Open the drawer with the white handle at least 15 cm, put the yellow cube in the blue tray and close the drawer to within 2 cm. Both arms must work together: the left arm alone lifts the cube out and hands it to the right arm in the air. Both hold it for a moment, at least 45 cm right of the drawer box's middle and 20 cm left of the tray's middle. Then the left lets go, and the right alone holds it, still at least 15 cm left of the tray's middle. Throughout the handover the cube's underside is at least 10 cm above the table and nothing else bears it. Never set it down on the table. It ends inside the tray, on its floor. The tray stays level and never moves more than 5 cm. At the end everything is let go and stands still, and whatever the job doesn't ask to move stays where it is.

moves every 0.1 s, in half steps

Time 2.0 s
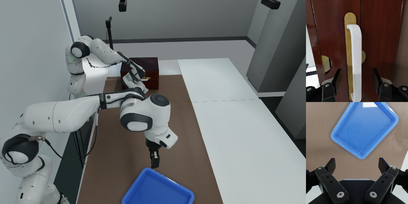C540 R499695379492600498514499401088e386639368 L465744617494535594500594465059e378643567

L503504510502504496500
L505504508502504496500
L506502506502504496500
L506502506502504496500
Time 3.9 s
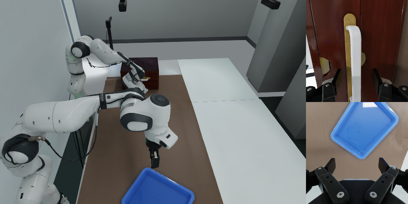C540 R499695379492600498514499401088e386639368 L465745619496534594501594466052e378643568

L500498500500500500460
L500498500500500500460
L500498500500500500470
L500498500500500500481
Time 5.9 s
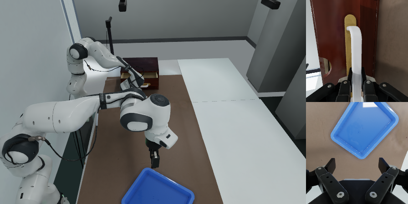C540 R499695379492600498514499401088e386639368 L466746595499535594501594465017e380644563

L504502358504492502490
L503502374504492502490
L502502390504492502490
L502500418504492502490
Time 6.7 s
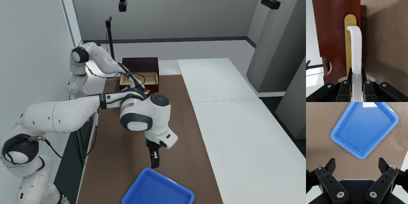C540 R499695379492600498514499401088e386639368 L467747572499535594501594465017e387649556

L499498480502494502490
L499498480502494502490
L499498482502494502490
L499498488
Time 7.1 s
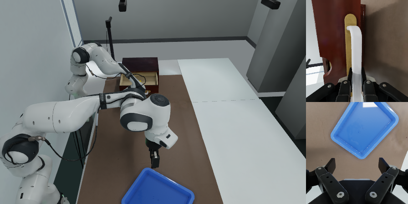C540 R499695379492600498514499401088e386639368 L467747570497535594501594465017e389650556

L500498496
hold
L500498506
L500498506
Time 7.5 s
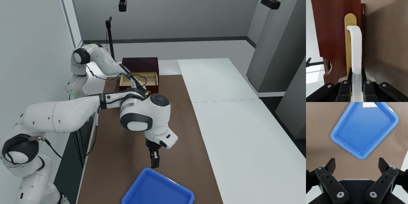C540 R499695379492600498514499401088e386639368 L467747569496534594501594466017e390651555

L500498506
L500498506500500500540
L500498506500500500540
L500498506500500500540
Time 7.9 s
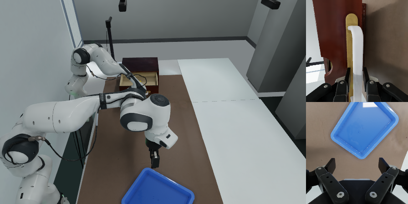C540 R499695379492600498514499401088e386639368 L467746569495534594502594466031e390651555

L500500504500502500534
L496506502500504502522
L494506500500504502510
L494506500
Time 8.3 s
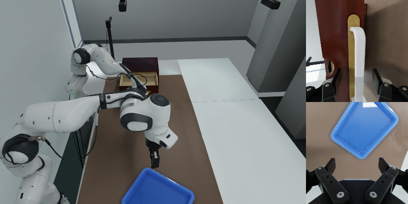C540 R499695379492600498514499401088e386639368 L467746570495534594502594466060e390651555

L496506502
L498504502
hold
hold
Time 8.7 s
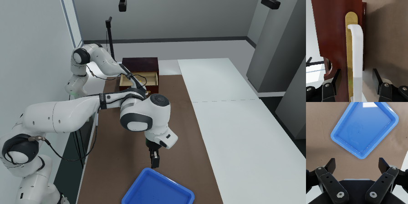C540 R499695379492600498514499401088e386639368 L466747570495534594501594466060e390651555

hold
hold
L503492486
L502488472
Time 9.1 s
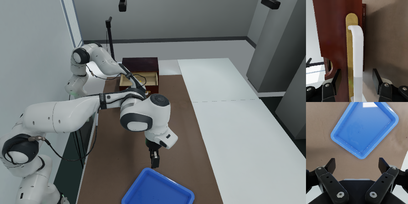C540 R499695379492600498514499401088e386639368 L467746569497534594501594466060e389650555

L502466446494492494527
L503444426491482489527
L498408438476456474527
L493386455463436461515
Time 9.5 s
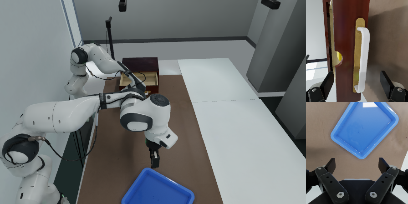C540 R499695379492600498514499401088e386639368 L467738561493540591511591461085e387649554

L491386485453420451500
L491394509450414446500
L489422539448412446500
L490448559450412446500
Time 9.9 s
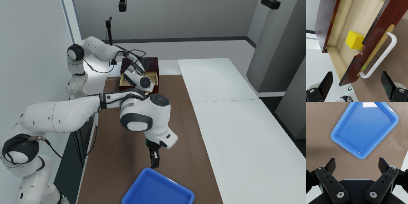C540 R499695379492600498514499401088e386639368 L467722562477562575546575452087e380645558

L492482582448414446500
L493504598448414444500
L488522611448416444500
L484530617450416444500
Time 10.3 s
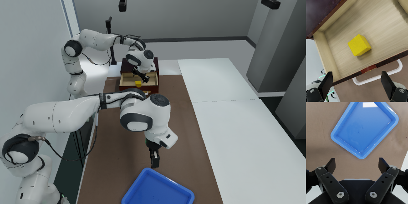C540 R499695379492600498514499401088e386639368 L468719581475588541584541465087e368640567

L481544601450416446500
L480554581452418448500
L485562547457428455500
L489564519463436461500
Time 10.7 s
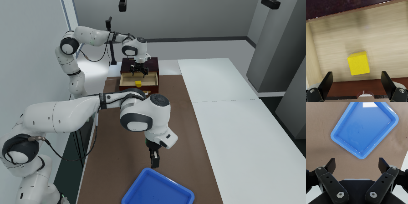C540 R499695379492600498514499401088e386639368 L467725596488598515598514489087e357638570

L492554495472450472500
L497540484477462480500
L499522482485474489500
L501508484488482493500
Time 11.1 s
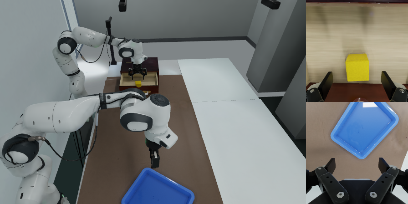C540 R499695379492600498514499401088e386639368 L465732597499600504600501506087e351637570

L503500486492486497500
L505498488492488497500
L505498488492488499500
L505500488492490499500
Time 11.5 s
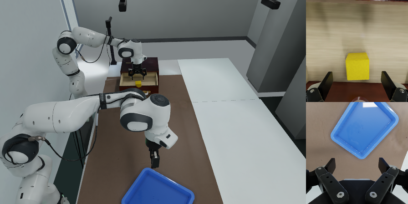C540 R499695379492600498514499401088e386639368 L465732596500600502600500508087e351637570

L505500492494492500500
L502500496496494500500
hold
hold
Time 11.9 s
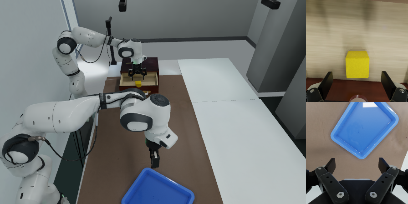C540 R499695379492600498514499401088e386639368 L465732595500600500599500512087e351637570

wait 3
L502516500
L502534500
L502552498
L504568498
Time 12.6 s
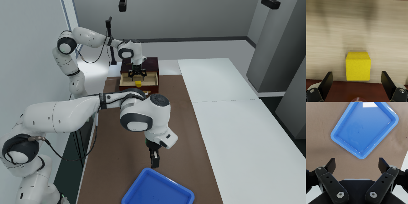C540 R499695379492600498514499401088e386639368 L465735595500600500599500512087e351637570

L506568498
L506560498
L506542500
L506524500
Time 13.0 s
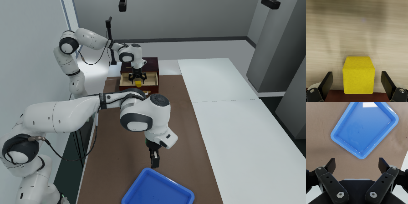C540 R499695379492600498514499401088e386639368 L465743595500600500599500512087e354637571

L506514498
L506508498
L506508498500502500460
L506508498500502500460
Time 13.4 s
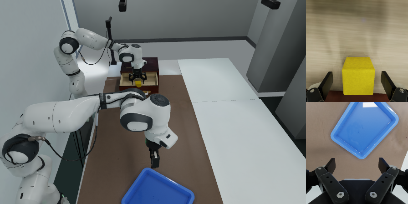C540 R499695379492600498514499401088e386639368 L465743595500600500599500512079e354638571

L504508498500502500460
L504508498500502500460
L502506498500502500460
L502504500500502500460
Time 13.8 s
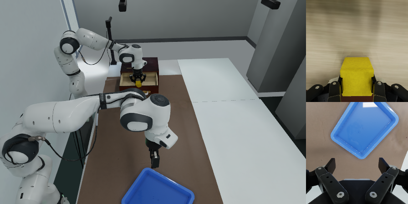C540 R499695379492600498514499401088e386639368 L466744595500600500599500512044e355638571

L500502500500500500460
L500502500500500500460
L500502500500500500460
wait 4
R497500518506500500500 L500486500
R496500534512500501500 L500470500
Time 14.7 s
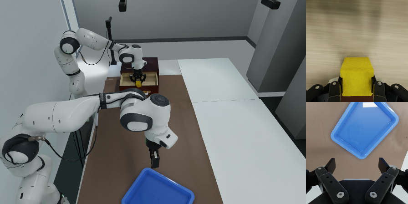C540 R499695380492600499514500401088e386639368 L466744595500600500599500512044e355638571

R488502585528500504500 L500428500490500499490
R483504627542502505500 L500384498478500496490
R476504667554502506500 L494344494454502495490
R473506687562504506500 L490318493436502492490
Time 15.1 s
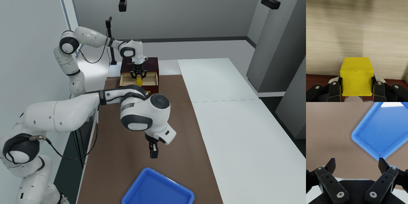C540 R497695399489597520515522404088e386639369 L468731593503599485599499513044e354637572

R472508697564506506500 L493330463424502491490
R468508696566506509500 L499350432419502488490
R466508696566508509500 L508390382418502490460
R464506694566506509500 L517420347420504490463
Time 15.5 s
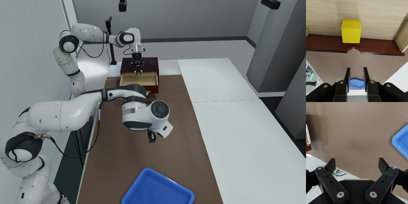C540 R493695430485584553511554417088e386639370 L469710582511583446599498516020e352637574

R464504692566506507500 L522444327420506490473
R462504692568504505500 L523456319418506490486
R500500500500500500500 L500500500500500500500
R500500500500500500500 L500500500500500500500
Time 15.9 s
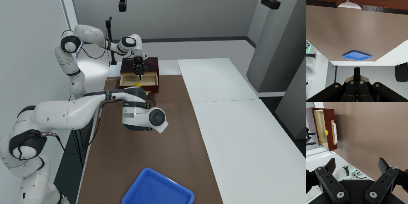C540 R489697452483568572508573432088e386639372 L474707562513563424599499516000e355638574

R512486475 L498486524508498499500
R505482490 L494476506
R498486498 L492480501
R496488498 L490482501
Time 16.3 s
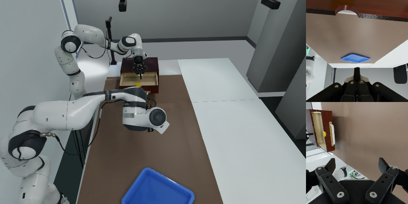C540 R491696449485570570509572431088e386639372 L475708565515565426598497517000e355638574

R496490498 L490482501
R496490498 L487488509508502501540
R498490498 L483494519516502503540
R498492498 L469514544536504507540
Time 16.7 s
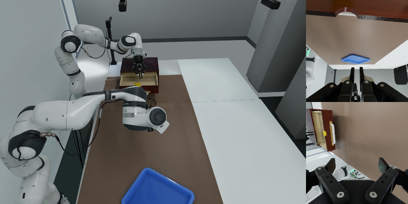C540 R490696449484570570509572431088e386639372 L474708567514568428599497516018e354638574

R500494498 L461530565553504510540
L456544583571504513540
L451552591579504514540
L456562581581504514539
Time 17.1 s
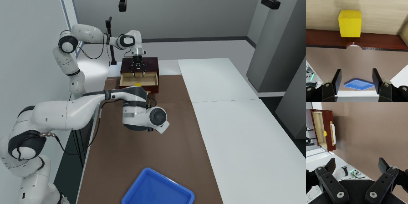C540 R490695449484569570508572431088e386639372 L469715579507589456599498513066e351637572

L459574569581504512527
L465574548569502511515
L470572532560502508500
L474554522544502507500
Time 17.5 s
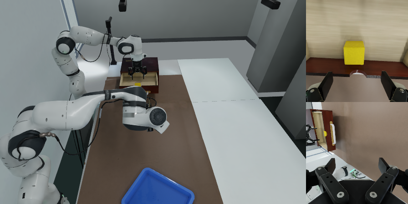C540 R490695449484569570508572431088e386639372 L467726585502599489599500511087e350637570

L479538519534502504500
L481518517522500502500
L483506517514500501500
L485500517508498501500
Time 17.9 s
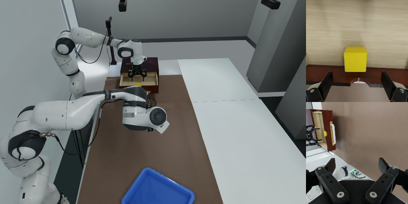C540 R490695449484569570508572431088e386639372 L466729586500600497600500510087e350637569

L485498515508498501500
L485498515508498501500
L485498511508500501500
L487498507
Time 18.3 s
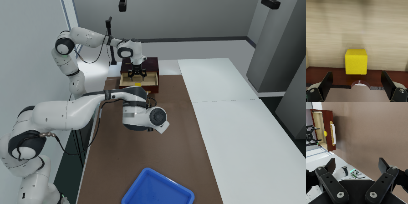C540 R490695449484569570508572431088e386639372 L465729587500600499599500510087e349637568

L490498503
L494500504
hold
hold
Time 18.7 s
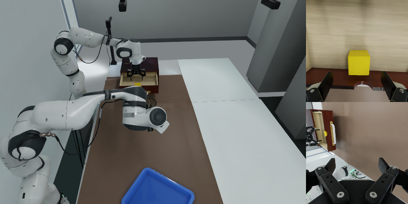C540 R490695449484569570508572431088e386639372 L464729588500600501599500510087e348637568

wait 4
L504514498
L506526498
L508550497498500500500
L510568497496500502500
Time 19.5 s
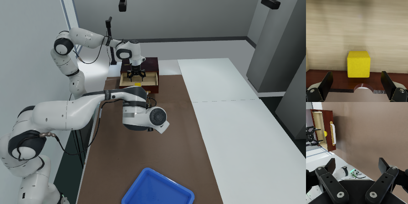C540 R490695449484569570508572431088e386639372 L464732588501600501599499510087e348637568

L510572497
L510568497
L510556495
L510544495
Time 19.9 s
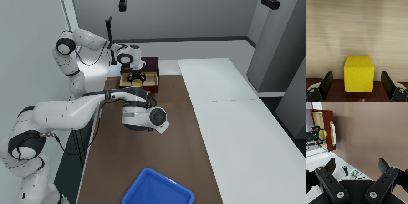C540 R490695449484569570508572431088e386639372 L464741588500600501600500510087e351637569

L508528495
L508516495
L508508495
L508506495
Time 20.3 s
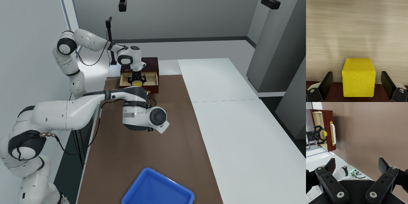C540 R490695449484569570508572431088e386639372 L464743588500600501600500510087e352637569

L508504495496500500460
L508504495496500500460
L508506495496500502460
L506506494496500502460
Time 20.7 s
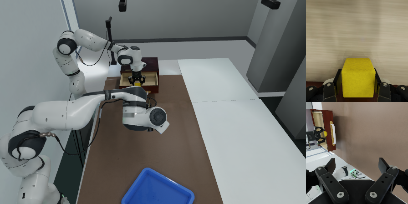C540 R490695449484569570508572431088e386639372 L464744588500600501600500510051e353637569

L506504494496500502460
L506500496498500500460
L506498496498500500460
L504498498498502500460
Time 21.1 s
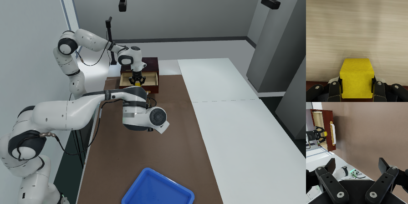C540 R490695449484569570508572431088e386639372 L465744587500600500599500510044e353637569

L502500498498502500460
hold
hold
hold
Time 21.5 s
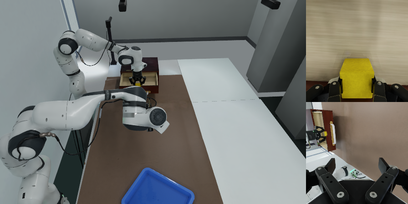C540 R490695449484569570508572431088e386639372 L465744587500600499600500510044e354637569

hold
R497500508502500500500 L498484500
R497500514504500500500 L498470502
R494502534512500501500 L498430500490498499490
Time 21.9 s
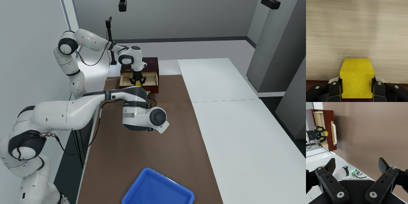C540 R490695450483568572507573432088e386639372 L466743587501600498600500510044e354637569

R490502551518500501500 L494392500480498499490
R489506577526500500500 L490356497458498495490
R487510597530500498500 L486336495438498492490
R486514613536502499500 L488344471426498491490
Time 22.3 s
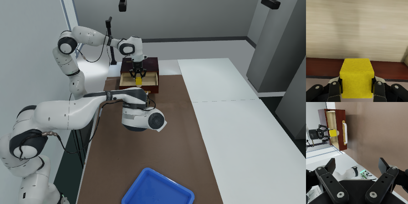C540 R487694460482558579505581441088e385639373 L468728585503598480599500511044e352637570

R485516621538502499500 L494364447423498489490
R487518625540502499500 L505398402420498490490
R489518626540502499500 L513424369420500492490
R491516626542502499500 L519446345420500492490
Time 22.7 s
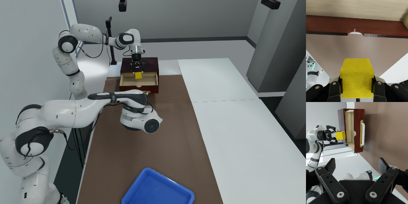C540 R483694481483537592502593463088e387640376 L470707571511576436599497514044e351637573

R491516626542502499500 L524460335420502494490
R491514622540500499500 L522470331418502494490
R494514616536500499500 L516474333418500494490
R497512604532502498500 L513474343422500495490
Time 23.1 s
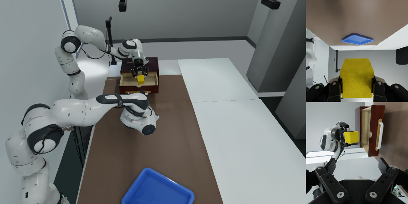C540 R479695498483516597499599484088e392642380 L476700545515541410599497515044e356638574

R501508594530502498500 L508474352426500495490
R506504581524502496500 L503476374438502496490
R511500569520500495500 L500480392446502496490
R514498553514500495500 L495486423462502499490
